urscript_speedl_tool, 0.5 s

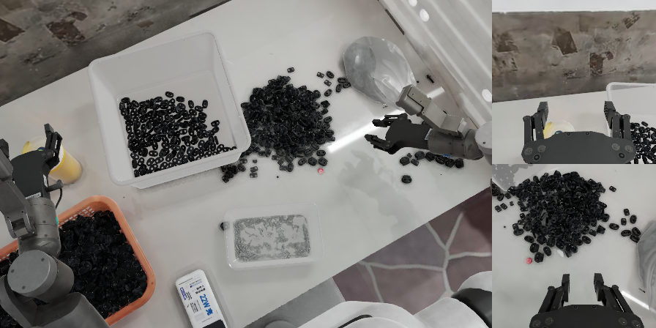R 282 909 346, -63 68 38, 50 -2 87, 32. L -378 716 259, -34 25 91, 94 -1 35, 72. Camera 1016, 0 96 28, 100 0 0

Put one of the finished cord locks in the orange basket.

speedl(in_tool([-0.122, -0.017, -0.081, 0.20, -0.50, -0.30]), a=5) # right
rq_move(145) # right
speedl(in_tool([0.000, 0.000, 0.000, 0.00, 0.00, 0.00]), a=5) # left
rq_move(0) # left
